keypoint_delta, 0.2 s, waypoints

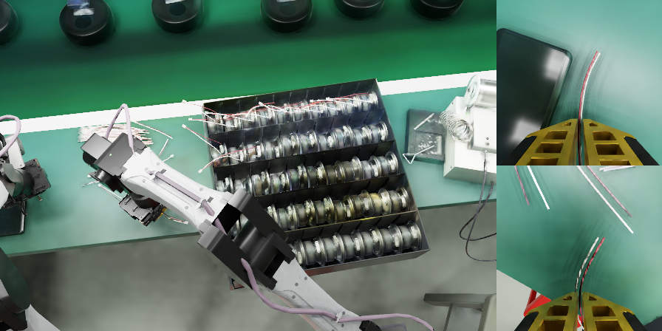R -200 881 269, 5 100 -3, 64 0 77, 2. L -478 885 329, -17 92 34, 89 0 46, 3. Camera 919, -2 92 38, 100 2 0

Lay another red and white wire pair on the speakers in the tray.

R500479501492500510486500503 L497476505490492512498492516
